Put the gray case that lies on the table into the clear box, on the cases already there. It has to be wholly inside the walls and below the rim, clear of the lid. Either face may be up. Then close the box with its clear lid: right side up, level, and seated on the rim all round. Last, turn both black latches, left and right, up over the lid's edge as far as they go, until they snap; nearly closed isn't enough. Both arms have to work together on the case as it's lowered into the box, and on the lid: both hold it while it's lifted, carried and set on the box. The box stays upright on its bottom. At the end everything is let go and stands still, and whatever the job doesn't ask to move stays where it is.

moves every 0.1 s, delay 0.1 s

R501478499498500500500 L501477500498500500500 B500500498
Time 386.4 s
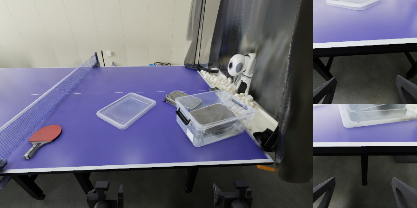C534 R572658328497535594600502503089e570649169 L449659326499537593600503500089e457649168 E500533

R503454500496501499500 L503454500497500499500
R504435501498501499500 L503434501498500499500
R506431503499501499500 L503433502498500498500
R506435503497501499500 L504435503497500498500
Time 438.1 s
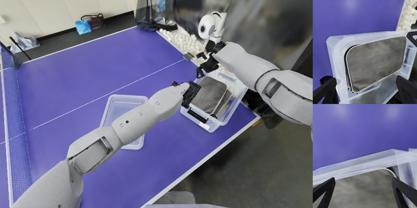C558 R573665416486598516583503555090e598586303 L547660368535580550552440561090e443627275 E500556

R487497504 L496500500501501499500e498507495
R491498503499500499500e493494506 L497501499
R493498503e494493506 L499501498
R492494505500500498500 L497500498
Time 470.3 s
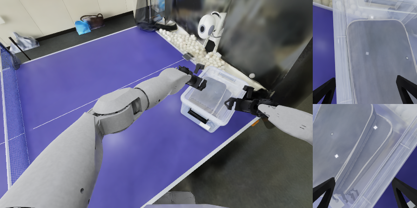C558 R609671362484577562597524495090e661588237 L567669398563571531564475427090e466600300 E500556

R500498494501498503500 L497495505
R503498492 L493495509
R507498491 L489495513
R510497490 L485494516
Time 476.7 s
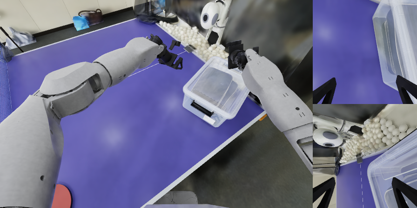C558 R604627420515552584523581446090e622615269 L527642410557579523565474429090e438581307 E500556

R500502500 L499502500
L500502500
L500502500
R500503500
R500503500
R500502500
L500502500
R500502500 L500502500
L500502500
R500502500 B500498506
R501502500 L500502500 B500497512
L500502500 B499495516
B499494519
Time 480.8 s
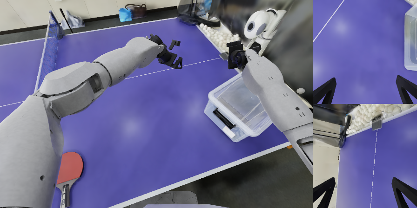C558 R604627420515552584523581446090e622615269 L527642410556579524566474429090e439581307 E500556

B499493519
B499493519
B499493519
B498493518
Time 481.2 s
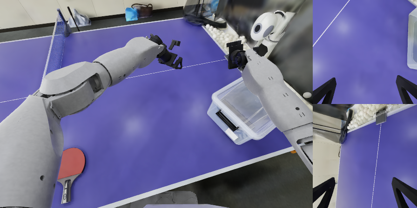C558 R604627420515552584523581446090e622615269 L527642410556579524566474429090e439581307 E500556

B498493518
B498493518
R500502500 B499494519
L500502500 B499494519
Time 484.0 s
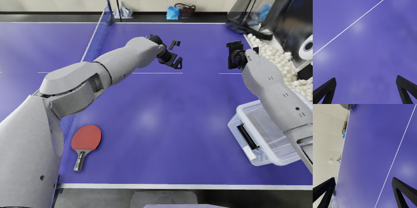C558 R604627420515552584523581446090e622615269 L527642410556579524566474429090e438581307 E500556

B499494519
B499494518
B499494518
B498494518
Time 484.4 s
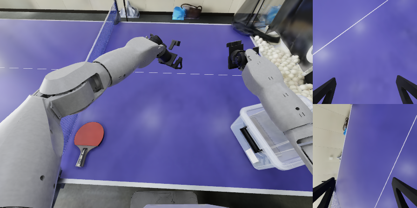C558 R604627420515552584523581446090e622615269 L527642410556579524566474429090e438581307 E500556

B498494519
B498493519
B498493519
B499493519
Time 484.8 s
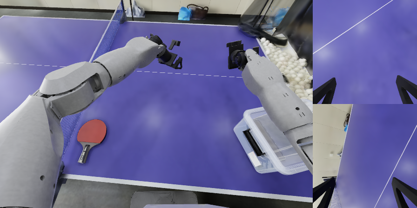C558 R604627420515552584523581446090e622615269 L527642410556579524566474429090e438581307 E500556

B499494518
B499494518
B499494518
B499494519
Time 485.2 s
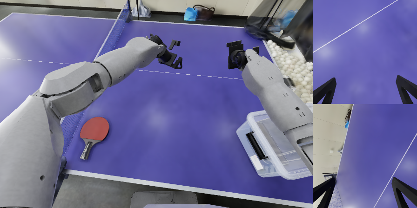C558 R604627420515552584523581446090e622615269 L527642410556579524566474429090e438581307 E500556

B499494519
B499493519
B499493519
B499493518
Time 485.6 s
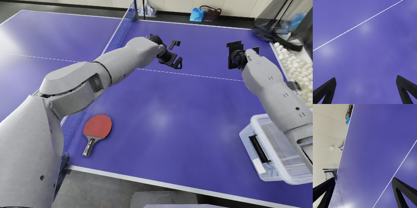C558 R604627420515552584523581446090e622615269 L527642410556579524566474429090e439581307 E500556

B499493518
B499494519
B500494519
L500502500 B500494519
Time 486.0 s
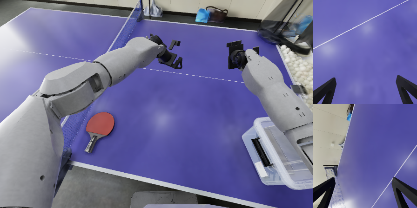C558 R604627420515552584523581446090e622615269 L527642410556579524566474429090e439581307 E500556

B500493519
B500493518
B500493518
L500502500 B500493518
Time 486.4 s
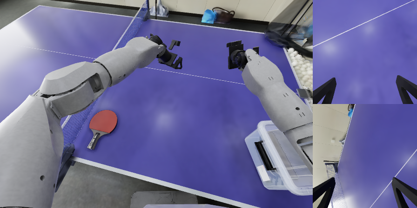C558 R604627420515552584523581446090e622615269 L527642410556579524566474429090e438581307 E500556

B500493519
B500493519
B500494519
B500494519
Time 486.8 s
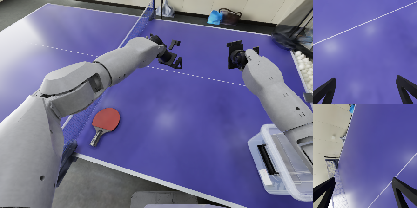C558 R604627420515552584523581446090e622615269 L527642410556579524566474429090e439581307 E500556

B500494518
B500493518
B500493518
B500493519
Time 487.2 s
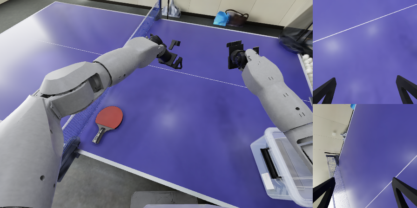C558 R604627420515552584523581446090e622615269 L527642410556579524566474429090e438581307 E500556

B500493519
B500493519
B500493519
B500493519
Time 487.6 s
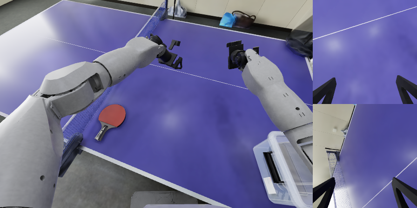C558 R604627420515552584523581446090e622615269 L527642410556579524566474429090e439581307 E500556

B500493518
B500493518
B500493518
L500502500 B500493519
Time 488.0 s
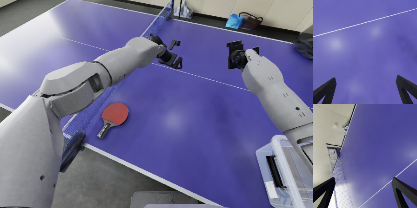C558 R604627420515552584523581446090e622615269 L527642410556579524566474429090e438581307 E500556

B500493519
B500493519
B500493519
B500493519
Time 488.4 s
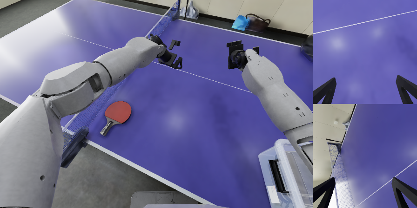C558 R604627420515552584523581446090e622615269 L527642410556579524566474429090e439581307 E500556

B500493518
R500502500 B500494518
B500494518
B500494519
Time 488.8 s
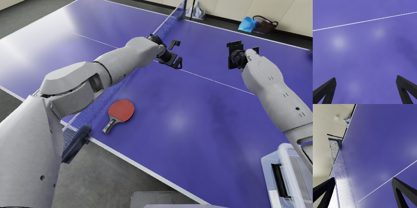C558 R604627420515552584523581446090e622615269 L527642410556579524566474429090e439581307 E500556

R500502500 B500493519
B499493519
B499493519
R500502500 B499493518
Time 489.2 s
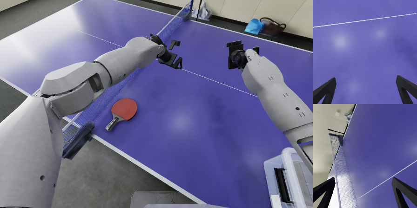C558 R604627420515552584523581446090e622615269 L527642410556579524566474429090e439581307 E500556

B500493518
B500493518
B500493519
B500493519
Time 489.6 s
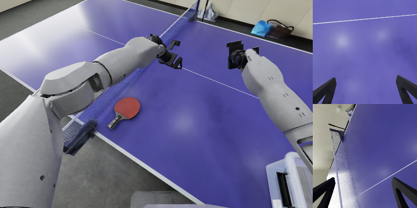C558 R604627420515552584523581446090e622615269 L527642410556579524566474429090e438581307 E500556

B500493519
B500493519
B500493518
R500502500 B499493518
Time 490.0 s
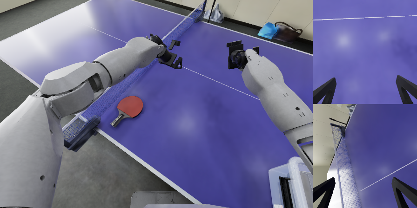C558 R604627420515552584523581446090e622615269 L527642410556579524566474429090e439581307 E500556

R500502500 B499493518
B499493518
L500502500 B500493519
B500493519
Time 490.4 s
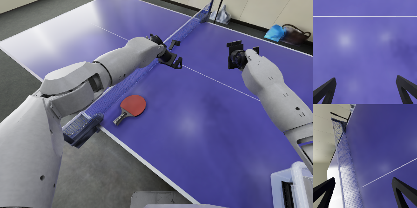C558 R604627420515552584523581446090e622615269 L527642410556579524566474429090e438581307 E500556

B500493519
B500493519
B500493519
R499502500 L500502499 B500495513
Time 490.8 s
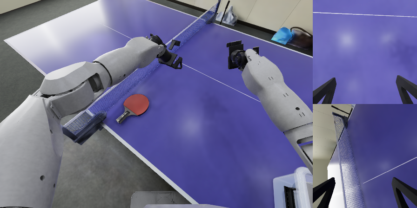C558 R604627420515552584523581446090e622615269 L527642410556579524566474429090e439581307 E500556

R500502500 B500496507
L500502500
L500502500
L500502500
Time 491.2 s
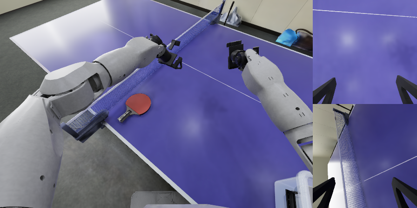C558 R604627420515552584523581446090e622615269 L527642410556579524566474429090e438581307 E495556

L500502500
L500502500 E100499
L500502500 E100499
L500502500 E134499
L500502500 E208499
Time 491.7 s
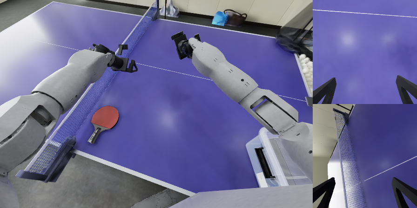C558 R478627438463552577551581470090e581615326 L421642384532579552595474481090e410581249 E465556

E280499
E351499
L500502500 E423499
L500502500 E480499
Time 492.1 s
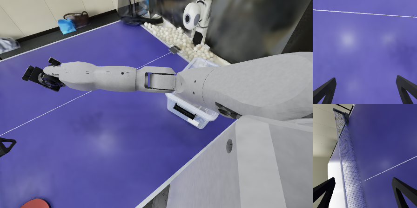C558 R346627355420552530557581514090e498615347 L343642277486579560581474553090e429581172 E423556

L500502500
R500502500
R500502500e499502500
R501502502e500502501
R502503505501501500500e502501502
R504504509503501500500e504501504
R505504513504500500500e507501506 L500502500
R507506516504500500500e509501507
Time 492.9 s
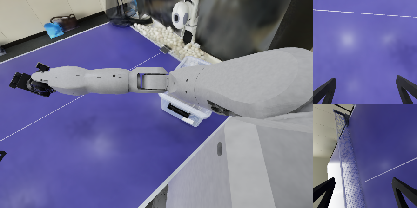C558 R347627358420551531557581515090e499615348 L343642277486579560581474553090e429581172 E420556

R509506519505500501500e511501509
R510507521506500501500e513500510
R512507522507500500500e514500511
R513507524507500500500e515499512
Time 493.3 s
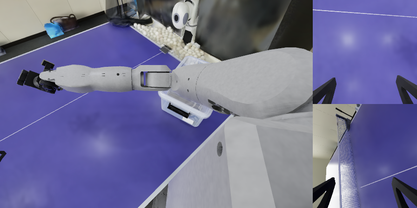C558 R351629365419547535556580521090e503614351 L343642277486579560581474553090e429581172 E420556

R514506525508499500500e516499513
R516507527509499500500e518498514
R517507528509499500500e519497514
R518507529510499500500e520496515
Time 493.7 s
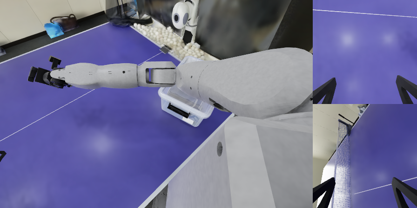C558 R356630375418542539555578531090e509613356 L343642277486579560581474553090e429581172 E420556

R519506529511499500500e521495515
R520506529511498500500e522494516
R521505530511497499500e523493516
R523505531512497498500e524491517
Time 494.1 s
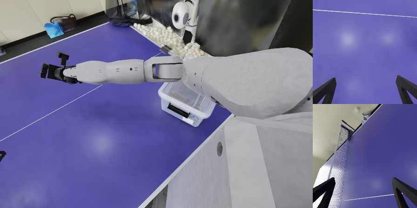C558 R363631386417536543554572544090e517610362 L343642277486579560581474553090e429581172 E420556

R523504530512497498500e524490517
R524503529513496499500e525488517
R524503527513495498500e525487517
R526504526513495497500e526486517
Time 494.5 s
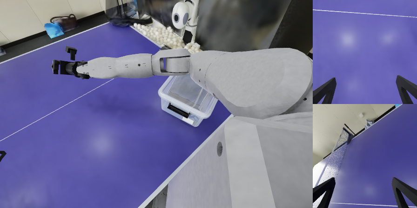C558 R370631396415530544552564557090e525606368 L343642277486579560581474553090e429581172 E420556

R526503526513494497500e526484517
R526502525514493496500e526482517
R527503524514493495500e525480516
R527502521514492495500e525479516 L501502500
